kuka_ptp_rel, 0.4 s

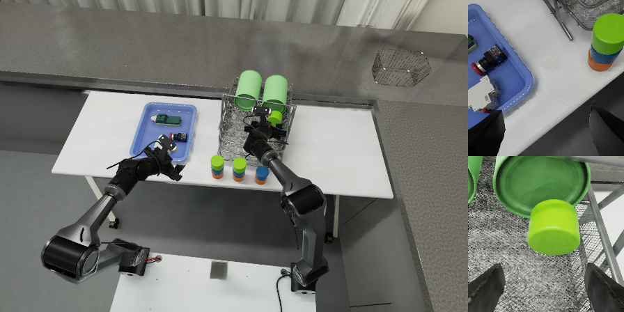R joints 33 112 -92 -59 49 69, 501 -146 207, 78 -28 -56, -20 -96 20, 65. L joints -13 70 -48 -13 35 33, 308 194 203, 59 -25 -77, -56 -81 -17, 74. Camera -142 -44 1011, 52 3 -85, 9 -100 2

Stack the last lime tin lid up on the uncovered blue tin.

R: PTP_REL {A1 0.03, A2 0.27, A3 0.15, A4 -0.66, A5 0.12, A6 0.47}
R: GRIP(66.4)
L: GRIP(73.9)
